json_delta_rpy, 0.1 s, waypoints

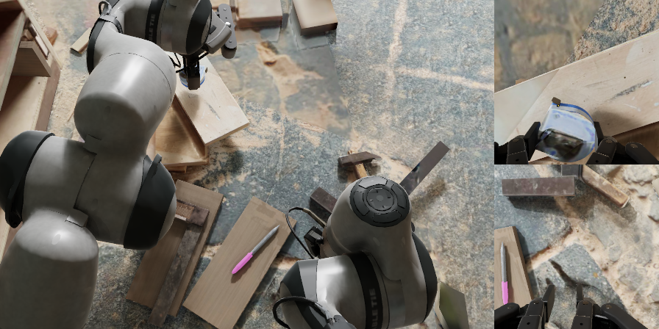R 349 -110 181, -1 0 -100, -51 -86 1, 29. L 752 271 92, -3 6 -100, -93 -36 0, 64. Camera 125 -3 1078, 40 9 -91, 22 -98 0

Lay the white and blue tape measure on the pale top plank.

{"right": {"position": {"x": 0.4, "y": 0.5, "z": 0.1}, "rotation": {"roll": -0.2, "pitch": -0.4, "yaw": -0.2}}, "left": {"position": {"x": -0.8, "y": -0.5, "z": -0.6}, "rotation": {"roll": 0.3, "pitch": 0.2, "yaw": 0.2}, "grip": 0.27}}
